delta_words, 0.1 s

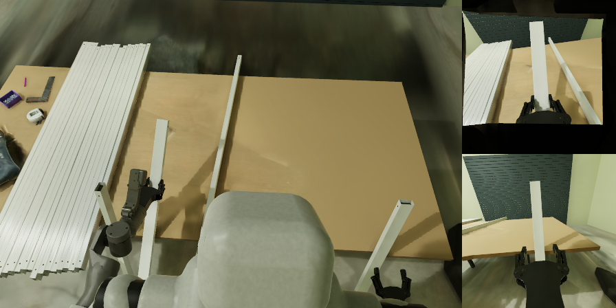R 479 1015 235, 7 -12 99, 100 0 -7, 71. L -247 935 499, 17 42 89, 98 0 -19, 36. Camera 1072, 0 84 55, 100 0 0

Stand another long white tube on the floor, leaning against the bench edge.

R right 0 open 1 L left 8 down 12 near 39 tipaway 5 tipright 1 close 10
